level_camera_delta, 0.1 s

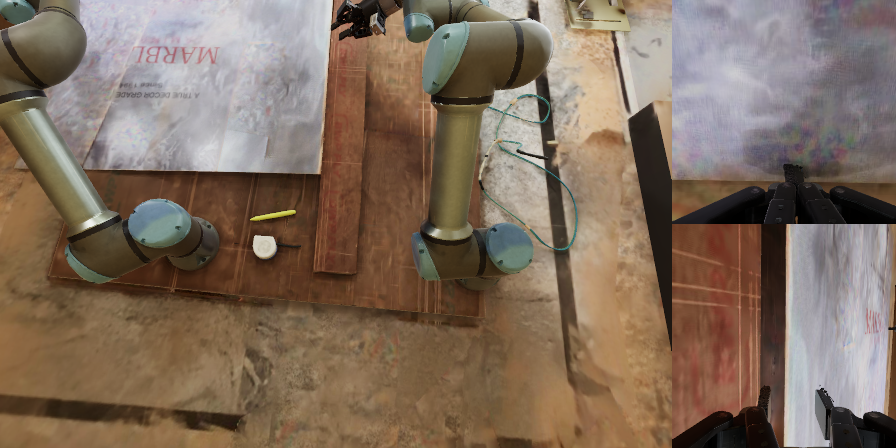R 17 914 918, -77 64 4, -64 -77 3, 40. L -923 994 928, -14 99 1, -8 0 -100, 0. Camera 997, 1 96 29, 100 -1 0

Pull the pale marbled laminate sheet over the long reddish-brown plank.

R500503499500500500499 L501506499499500499499
